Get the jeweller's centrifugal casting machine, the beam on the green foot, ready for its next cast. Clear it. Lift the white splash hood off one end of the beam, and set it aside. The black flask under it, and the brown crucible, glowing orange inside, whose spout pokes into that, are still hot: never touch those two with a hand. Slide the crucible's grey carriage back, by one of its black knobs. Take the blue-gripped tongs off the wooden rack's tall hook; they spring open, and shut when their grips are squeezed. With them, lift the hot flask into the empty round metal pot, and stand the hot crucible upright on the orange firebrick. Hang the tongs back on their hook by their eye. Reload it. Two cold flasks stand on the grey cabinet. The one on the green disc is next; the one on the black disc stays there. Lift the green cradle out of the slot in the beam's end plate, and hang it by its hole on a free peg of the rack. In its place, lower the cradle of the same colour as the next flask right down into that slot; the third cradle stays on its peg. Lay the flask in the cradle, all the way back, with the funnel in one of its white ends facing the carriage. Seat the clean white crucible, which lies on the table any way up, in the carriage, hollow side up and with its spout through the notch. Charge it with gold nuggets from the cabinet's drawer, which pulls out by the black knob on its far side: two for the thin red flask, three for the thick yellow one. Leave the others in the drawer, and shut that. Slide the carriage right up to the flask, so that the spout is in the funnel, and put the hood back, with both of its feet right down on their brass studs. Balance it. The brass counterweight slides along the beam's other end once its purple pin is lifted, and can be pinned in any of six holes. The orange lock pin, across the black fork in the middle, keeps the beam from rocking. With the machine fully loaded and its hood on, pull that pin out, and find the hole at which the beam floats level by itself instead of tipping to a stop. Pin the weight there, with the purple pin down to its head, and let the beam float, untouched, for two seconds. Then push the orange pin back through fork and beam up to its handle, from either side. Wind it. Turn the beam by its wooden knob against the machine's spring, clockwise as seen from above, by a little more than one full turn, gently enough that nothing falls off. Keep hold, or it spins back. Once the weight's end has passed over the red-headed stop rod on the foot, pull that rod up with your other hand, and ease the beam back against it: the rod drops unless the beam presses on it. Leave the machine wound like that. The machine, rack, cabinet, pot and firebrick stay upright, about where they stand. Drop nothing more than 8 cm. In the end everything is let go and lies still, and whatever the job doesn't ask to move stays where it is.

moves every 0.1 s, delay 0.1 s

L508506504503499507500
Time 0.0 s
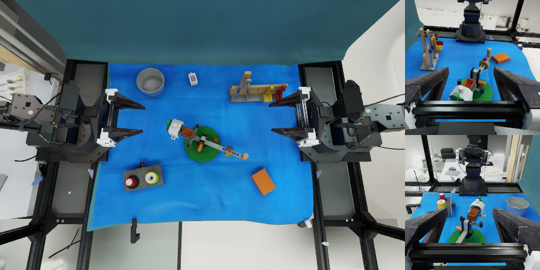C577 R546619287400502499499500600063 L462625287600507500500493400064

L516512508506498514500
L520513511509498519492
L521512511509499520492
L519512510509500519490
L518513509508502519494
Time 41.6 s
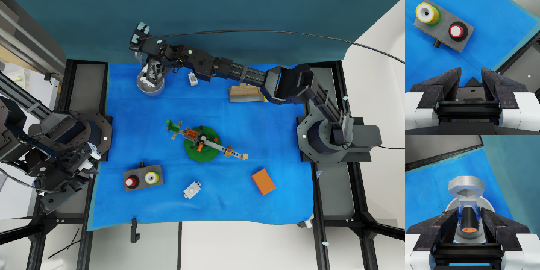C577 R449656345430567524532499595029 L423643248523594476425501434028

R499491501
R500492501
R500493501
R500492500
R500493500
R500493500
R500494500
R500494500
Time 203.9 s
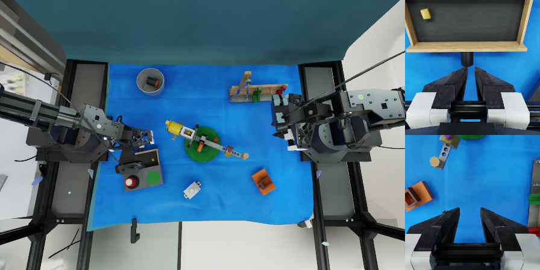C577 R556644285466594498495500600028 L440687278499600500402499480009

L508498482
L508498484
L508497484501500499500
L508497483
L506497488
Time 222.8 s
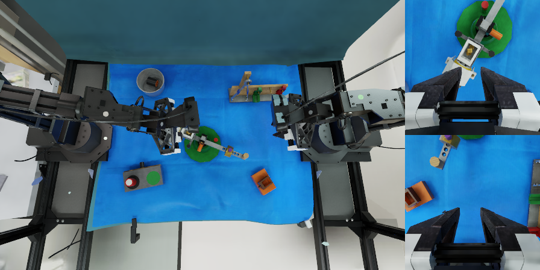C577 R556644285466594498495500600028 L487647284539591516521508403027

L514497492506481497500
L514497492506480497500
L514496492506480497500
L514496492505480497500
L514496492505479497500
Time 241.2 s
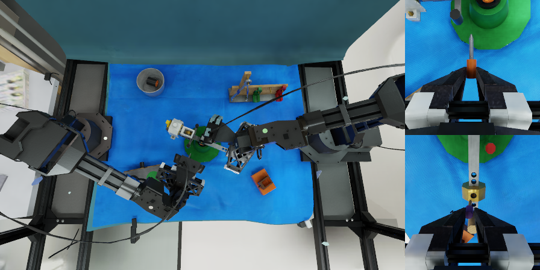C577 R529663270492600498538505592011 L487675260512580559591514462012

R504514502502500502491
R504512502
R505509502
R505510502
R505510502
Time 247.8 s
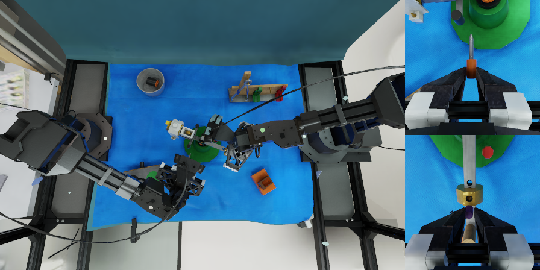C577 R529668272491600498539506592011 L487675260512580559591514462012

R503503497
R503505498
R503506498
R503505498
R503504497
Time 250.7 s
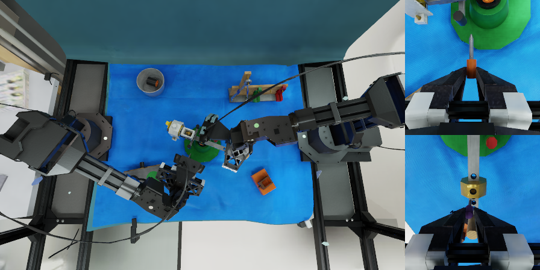C577 R529663270502600493539506592011 L487675260512580559591514462012

R497497503
R498500503
R499500502
R499500502
hold
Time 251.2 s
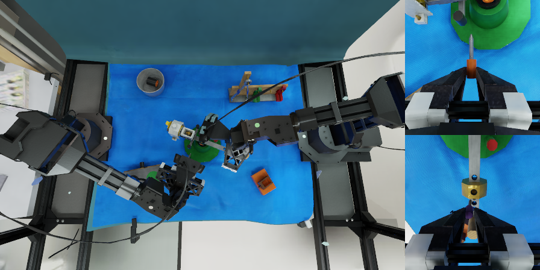C577 R529662270501600493539506592011 L487675260512580559591514462012

hold
R503500501
R506499500
R506505500501501502491
R505513501503501503491
R504513501
R504512499502500502491
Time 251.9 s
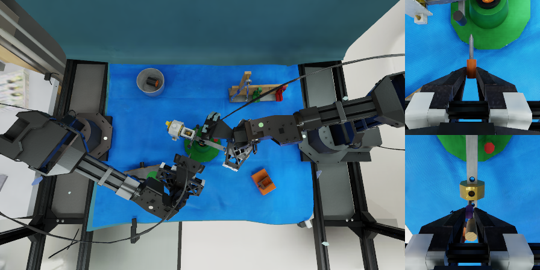C577 R528663271496600495539507592011 L487675260512580559591514462012

R505513498502500501491
R504513498502500502491
R504512498
R505508498
R505506498
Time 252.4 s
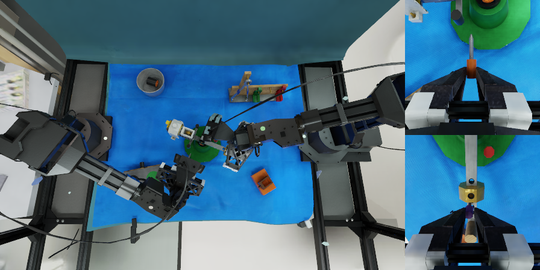C577 R528666271492600496539507592011 L487675260512580559591514462012

R505506498
R506506498
R506507498
R504507498
R502507498
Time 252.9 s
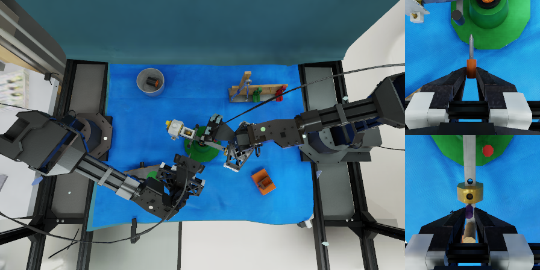C577 R529667271492600497539506592011 L487675260512580559591514462012

R501508499
R501506499
R502506499
R501505499
R502506499
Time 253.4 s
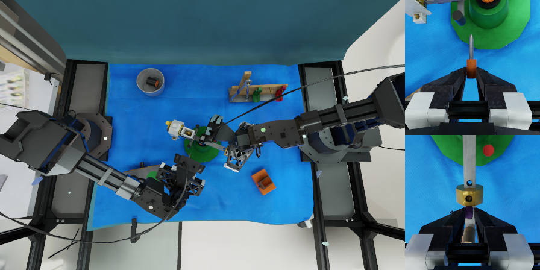C577 R529668271492600497539506592011 L487675260512580559591514462012

R501505499
R502505499
R501504499
R502504499
R502503499
hold
R501501499
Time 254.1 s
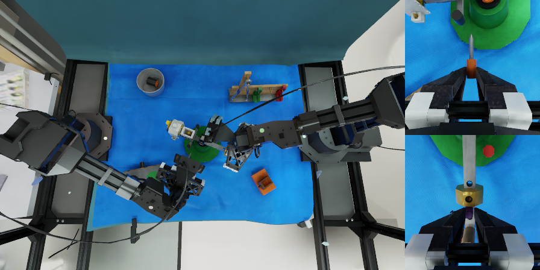C577 R529669271492600497539506592011 L487675260512580559591514462012

hold
R501500499
R499496498498500495491
R498492498496500491491
R499489498495500491491
R499488499496500494491
R498485500498500497491
R497480498
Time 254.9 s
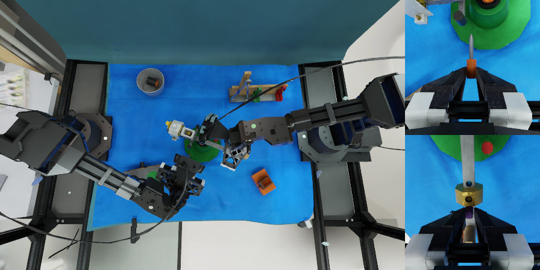C577 R529667272502600494540505591011 L487675260512580559591514462012

R498484498
R498488498
R497491498
R497492498
R498492498
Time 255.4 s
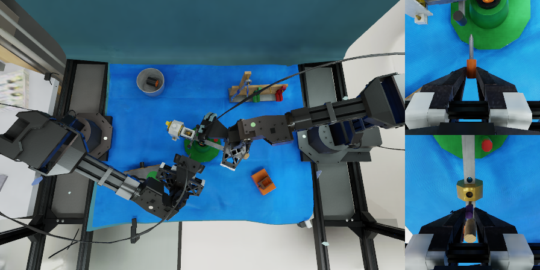C577 R529664271504600494540504591011 L487675260512580559591514462012

R497492498
R498493499
R498494500
R498496500
R497497502
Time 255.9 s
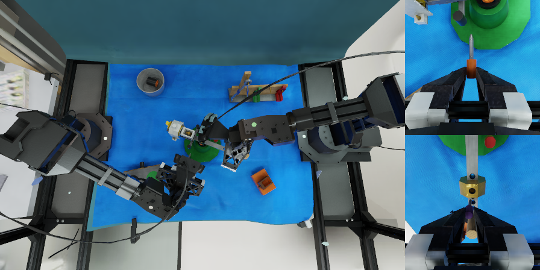C577 R529663270504600492540505592011 L487675260512580559591514462012

R497499503
R498499503
R498500503
R499500503
hold
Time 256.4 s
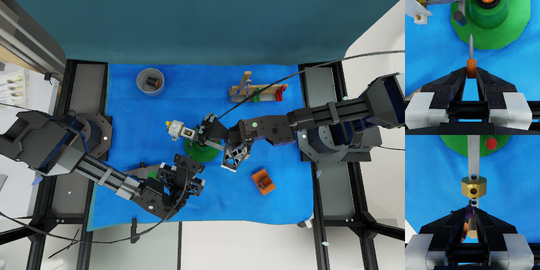C577 R529662270503600492539506592011 L487675260512580559591514462012

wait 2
R504500501
R507500500
R506506500501500503491
R505513500502500503491
R504512500
R504512499502500502491
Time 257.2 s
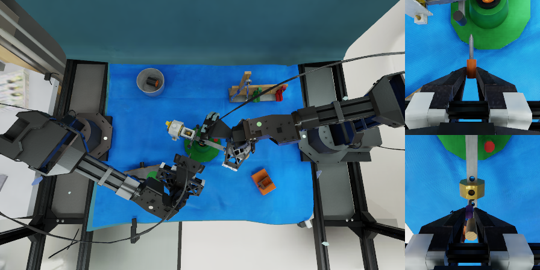C577 R529663271498600494539507592011 L487675260512580559591514462012

R504512498502500502491
R504513497502499502491
R504511498
R505508497
R504506498
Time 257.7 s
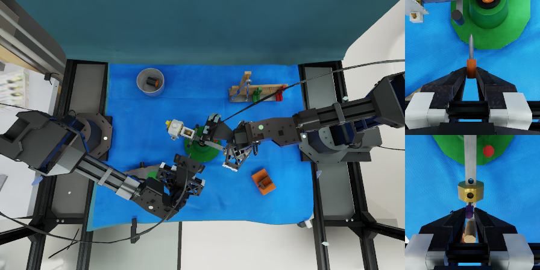C577 R528666271494600495539507592011 L487675260512580559591514462012

R505505497
R505505498
R505507498
R504507497
R502507498
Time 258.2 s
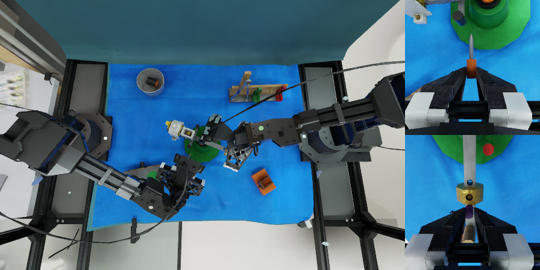C577 R529667271494600496539506592011 L487675260512580559591514462012

R501508499
R502507498
R502506498
R502505498
R502505498
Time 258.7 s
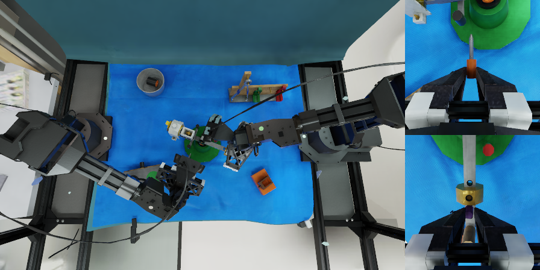C577 R529668271494600496539506592011 L487675260512580559591514462012

R502505498
R502506498
R502505498
R502505498
R502502498
R502502499
R501501499
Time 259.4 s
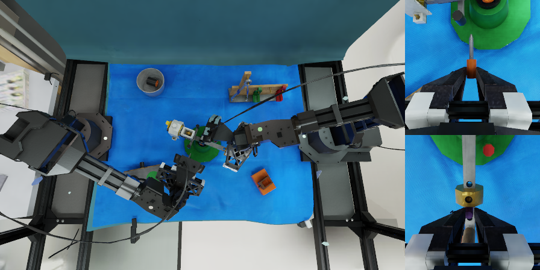C577 R529669271494600496539506592011 L487675260512580559591514462012

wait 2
R501501499
hold
R500496499499500498491
R500491499498500496491
R498487499497500495491
R498486500497500494491
R496482499496500495491
R496482498496500495491
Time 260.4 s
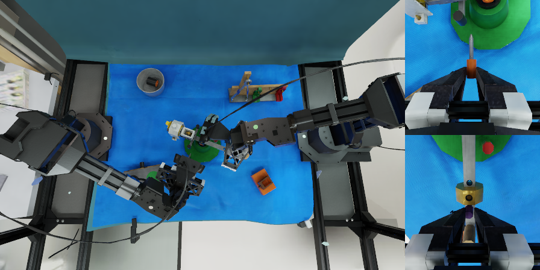C577 R529666271501600494539505592011 L487675260512580559591514462012

R496486498497500498491
R497490499
R497494501
R496494501
R494494504
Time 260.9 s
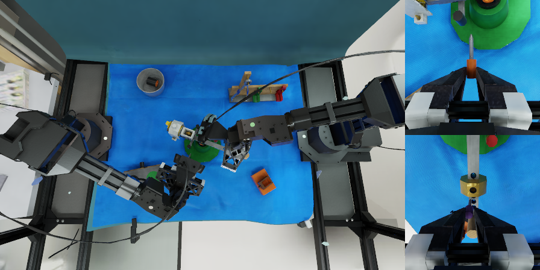C577 R530663270507599491539505592011 L487675260512580559591514462012

R494495505
R494495505
R496496505
R496497504
R498497503
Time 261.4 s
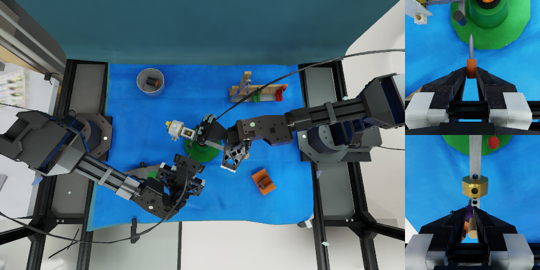C577 R529663270505599491539506592011 L487675260512580559591514462012

R499497502
hold
hold
hold
hold
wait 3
